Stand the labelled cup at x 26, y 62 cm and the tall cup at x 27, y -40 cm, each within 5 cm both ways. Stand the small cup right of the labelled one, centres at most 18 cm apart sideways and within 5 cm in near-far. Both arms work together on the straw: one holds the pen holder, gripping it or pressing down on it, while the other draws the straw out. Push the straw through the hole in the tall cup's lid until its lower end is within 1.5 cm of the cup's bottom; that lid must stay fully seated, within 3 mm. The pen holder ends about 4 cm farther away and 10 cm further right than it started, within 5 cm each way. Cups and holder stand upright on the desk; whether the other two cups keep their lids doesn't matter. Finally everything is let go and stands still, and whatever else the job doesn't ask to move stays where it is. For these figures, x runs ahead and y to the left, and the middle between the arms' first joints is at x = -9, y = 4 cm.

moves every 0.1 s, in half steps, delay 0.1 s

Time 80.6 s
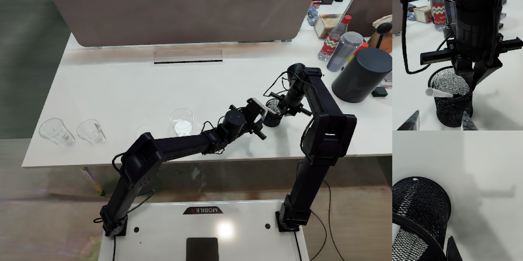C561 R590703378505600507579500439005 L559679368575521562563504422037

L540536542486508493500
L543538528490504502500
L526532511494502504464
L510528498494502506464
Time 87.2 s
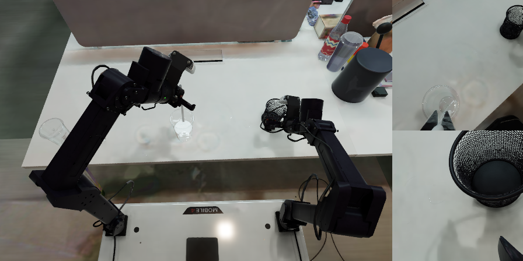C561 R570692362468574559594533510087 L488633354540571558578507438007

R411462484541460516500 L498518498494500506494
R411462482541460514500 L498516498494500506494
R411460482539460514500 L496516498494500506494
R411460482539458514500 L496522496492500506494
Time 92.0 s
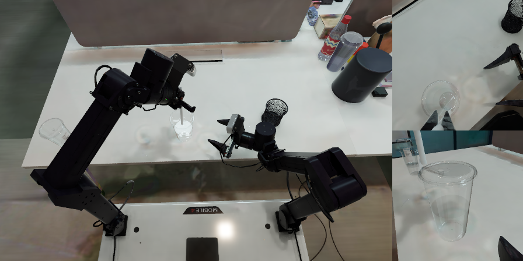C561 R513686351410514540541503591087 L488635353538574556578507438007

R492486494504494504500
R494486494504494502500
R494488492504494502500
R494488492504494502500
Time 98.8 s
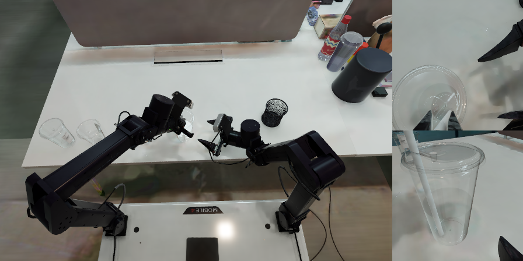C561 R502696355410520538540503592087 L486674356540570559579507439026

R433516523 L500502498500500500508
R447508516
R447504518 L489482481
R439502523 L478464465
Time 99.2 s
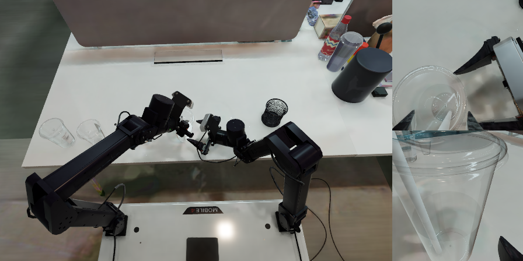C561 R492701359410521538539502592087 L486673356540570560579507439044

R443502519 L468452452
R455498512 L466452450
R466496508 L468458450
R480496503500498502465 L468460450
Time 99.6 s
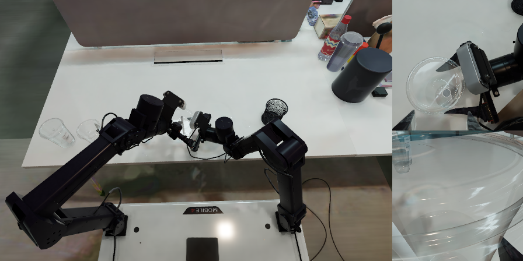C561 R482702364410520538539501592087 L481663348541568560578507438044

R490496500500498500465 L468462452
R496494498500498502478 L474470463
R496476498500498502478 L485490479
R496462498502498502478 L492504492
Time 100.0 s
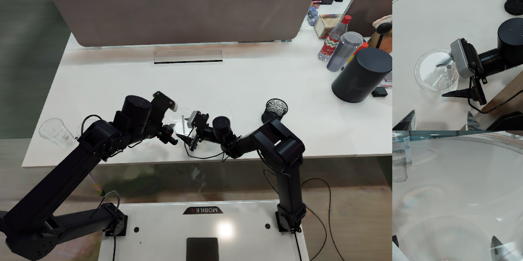C561 R481702364410520538539501592075 L476654341542568560578507438044

R496462498 L496508496
R494454498504496504490 L496506498
R492444498506496506490 L496506498
R490440500510496508490 L496506498
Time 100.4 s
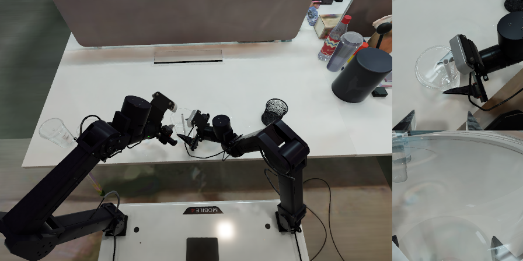C561 R482702363411525538540504592075 L476655341541569560578507438044

R490440502510496508490 L498506498
R490444500510496508490 L498506498
R490444500510496508490 L496506498
R490444500510496510490 L496506498
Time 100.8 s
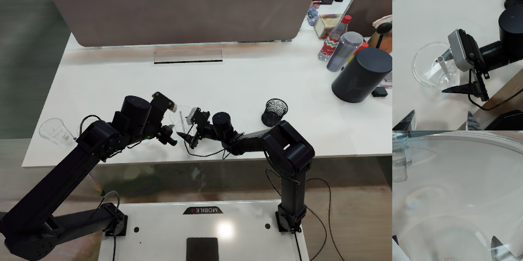C561 R482698364411525538540504591075 L476654341541569560578507438044

R490444500510496510490 L496506498
R490450498510496510490 L496506498
R490454498510496508490 L496506498
R490458500510496508490 L498504500
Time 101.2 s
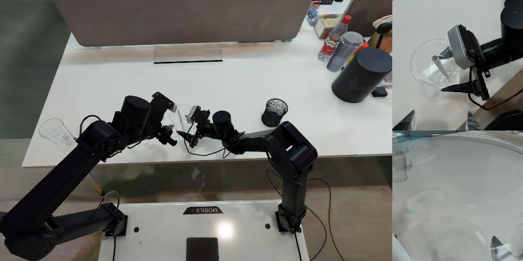C561 R482696364411525538541504591075 L476655340541569560578507438044

R490458500510496510490
R490458500512496511490
R490458500512494511490
R488456499512494511490
R488458499510494510490
R488458499510494510490
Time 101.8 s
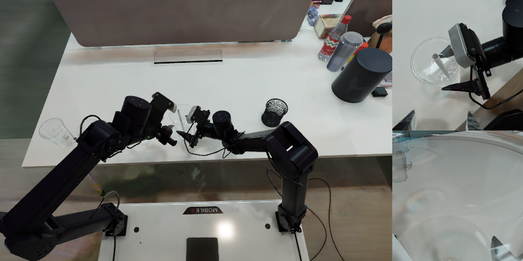C561 R482696364411525538541504591075 L475655340541569560578507438044

R490460498510494510490
R490460498510494508490
R490460498510494508490
R490462498510494510490
R490458498510496510490
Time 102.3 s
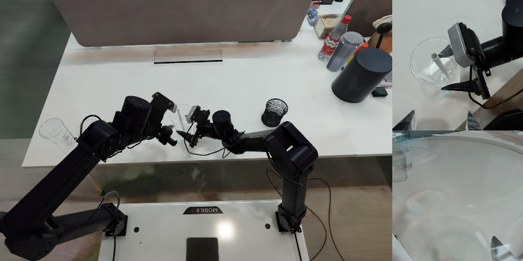C561 R482696364411526538541504591075 L475655340541569559578507438044

R500500500500500500490
R500500500
R498490500
R492474500506496506490
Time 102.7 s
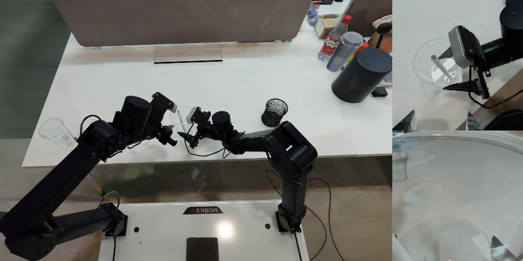C561 R483699364413530539542506590075 L475655340540569559578507438044

R490468500508496508490
R490468500508496508490
R490466500510496508490
R490466500510496508490
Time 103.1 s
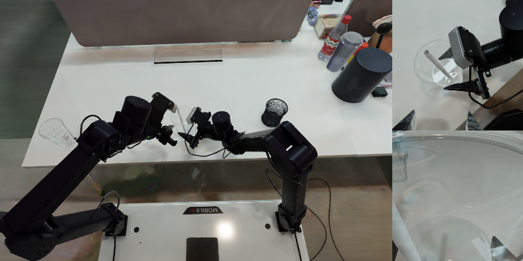C561 R483700364413530539543506590075 L475655340540569559578507438044

R498428498519496521490
R506390494528496533490
R532392491528504533490
R554414491523510525490
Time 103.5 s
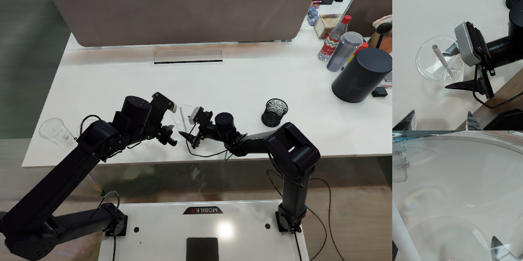C561 R485694363412522542543503590075 L475655340540569559578507438044

R558444493515514517490
R560460495513516513490
R564460495513518513490
R562460495514516511490
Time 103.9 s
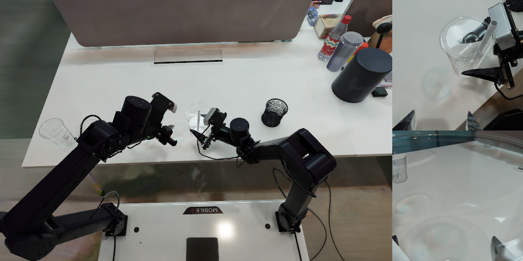C561 R498691362416516553554502584075 L475655340540569559578507438044

R564458497514516511490
R566458497512516511490
R562460497512516511490
R564458497512516509490
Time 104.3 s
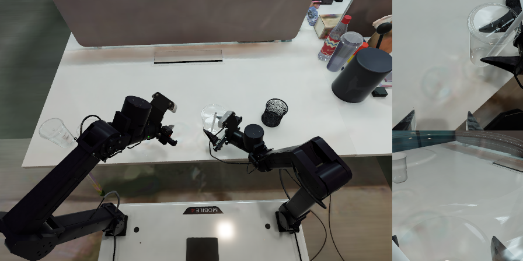C561 R512691361424515563564502577075 L475655340540569559578507438044

R568458497512516509490
R562460499512514509490
R562464499510514506490
R566462497510512506490
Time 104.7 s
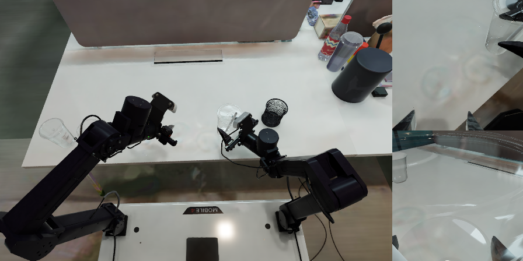C561 R527689361433514573574503567075 L475655340540569559578507438044

R562462495510512506490
R560466495510512504490
R562466495510510504490
R560466497510510504490
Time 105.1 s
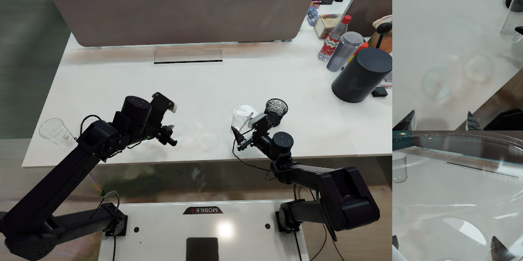C561 R541687360442513580581503558075 L475655340540569559578507438044

R560464497510510504490
R562464495510510502490
R558466495508508502490
R558468497508510502490
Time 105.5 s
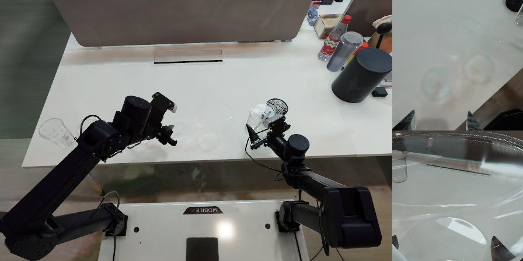C561 R555685360452512587588504548075 L475655340540569559578507438044

R560468497508510502490
R560468499510510500490
R560470501510510500490
R562470501510510500490
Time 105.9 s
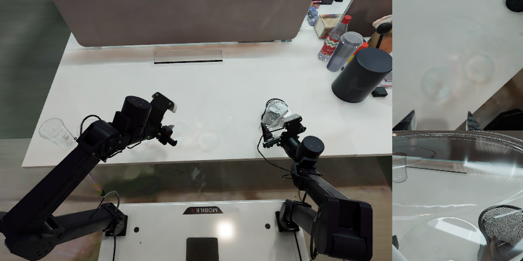C561 R569684360462513592593505537075 L475655340540569559578507438044

R560468503510510500490
R560468505510510498490
R562470507510510498490
R560474509508512498490
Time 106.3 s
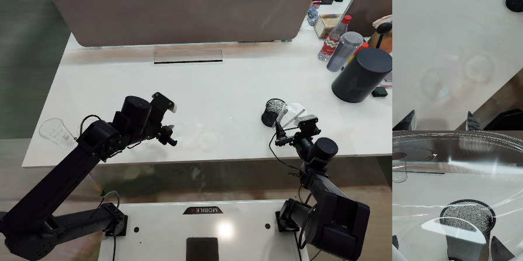C561 R583683360473513595596507526075 L475655340540569559578507438044

R559478513510514496490
R563480517510514496490
R563482519510516494490
R557490527512518495490
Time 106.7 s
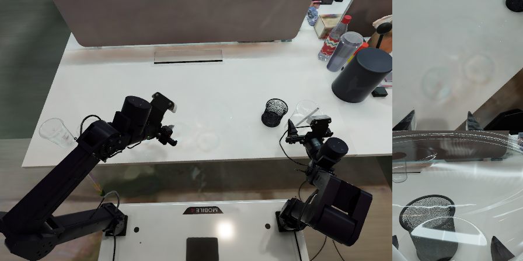C561 R596685362486515598599508513075 L475655340540569559578507438044

R554502535512520495490
R548502534512518495490
R541502532512516493490
R533504530510512492490
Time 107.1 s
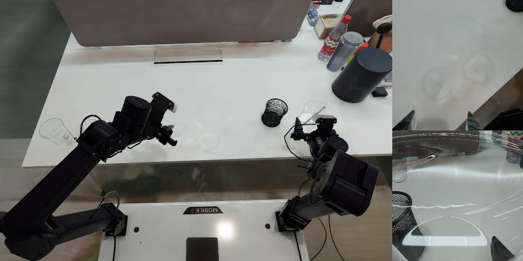C561 R607693367500517599600509499075 L475655340540569559578507438044

R523502525510510492490
R513498519510504492490
R505494516510500492490
R503492514510500492490
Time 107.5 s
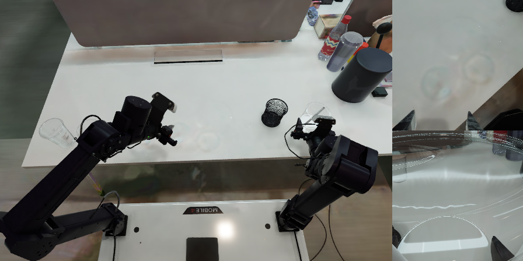C561 R611700370507519598599508491075 L475655340540569559578507438044

R501488512510498492490
R498484510512498493490
R496488508508498494490
R496494508506496496490
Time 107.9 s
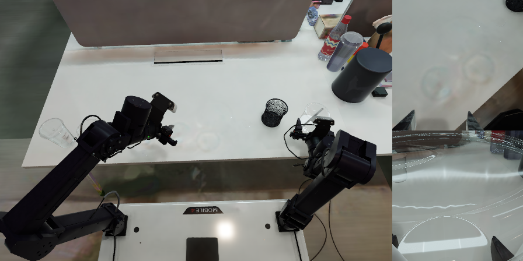C561 R612702371509517598599507490075 L475655340540569559578507438044

R496500506504496498490
R494504504
R494506502
R494504502
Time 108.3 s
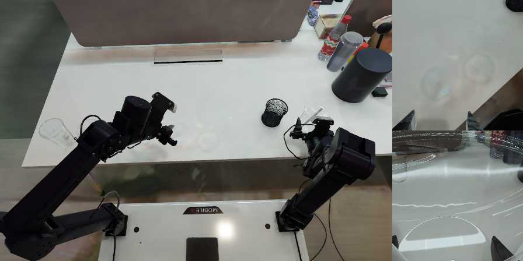C561 R612702372509515599599505490075 L475655340540569559578507438044

R492504500
R494506500
R494506500
R494506500
R492506500
R492506500
R494506500
R494506500
R494506500
R492506500
R492506500
R494504500
R494506500498498502514
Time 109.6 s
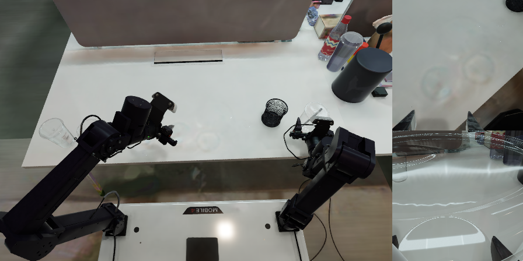C561 R612702372509514599599504490075 L475655340540569559578507438044

R494506500498498502514
R494504500498498502511
R496496502
R496494502
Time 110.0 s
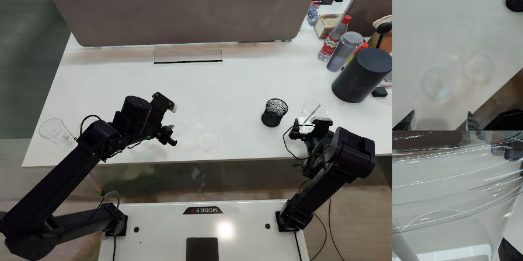C561 R612704371508516598599506491087 L475655340540569559578507438044

R496492502
R496492502
R495488476
R492484448
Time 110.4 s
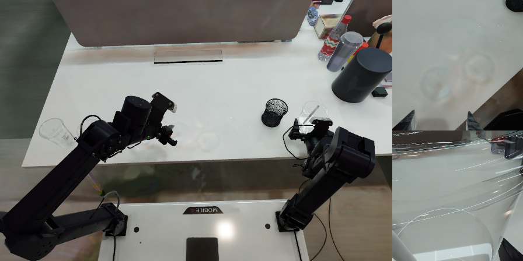C561 R612704371508517598599506490087 L475655340540569559578507438044

R491472434502496498500
R489466439502494498500
R488472449500494498500
R488486463
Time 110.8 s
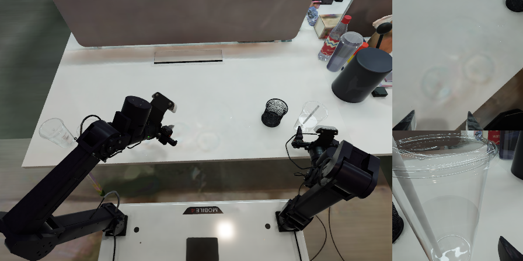C561 R611700359509517598599506490087 L475655340540569559578507438044

R490468461494494500500
R490446451488496501500
R489468467490496504500
R489506487490494506500
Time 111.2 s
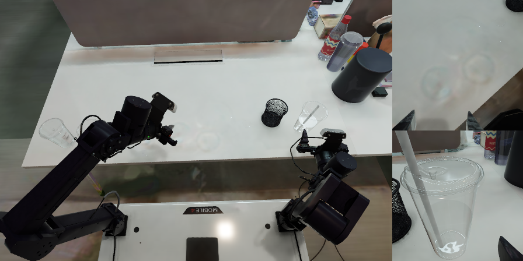C561 R611691351509519598599504490087 L475655340540569559578507438044

R492508498496496504500
R494494502
R496492504
R496492504
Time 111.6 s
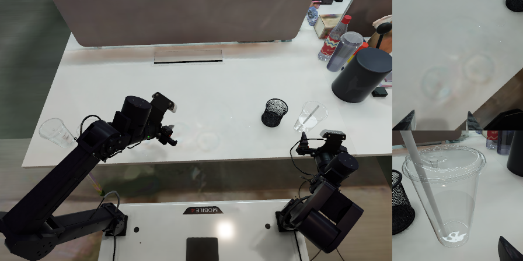C561 R610693349508523597599507490087 L475655340540569559578507438044

R496490504
R498490502
R498490502
R496490504
R496490504
R498490502
R498490502
R496490504
R496490504
R496490504
R496490502
R498490502
R498492502
R496492504
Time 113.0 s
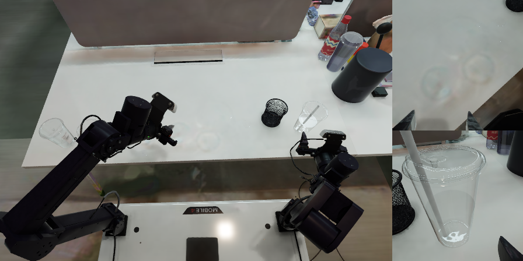C561 R610693349508523597599507490087 L475655340540569559578507438044

R496492504
R498492502
R498490502
R496490504
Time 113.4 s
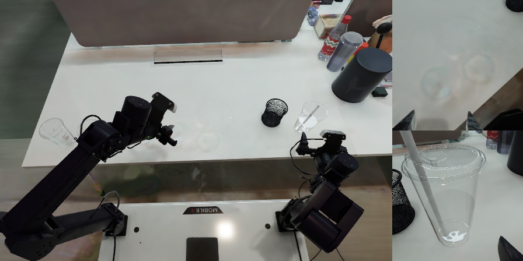C561 R610693349508524597599507490087 L475655340540569559578507438044

done
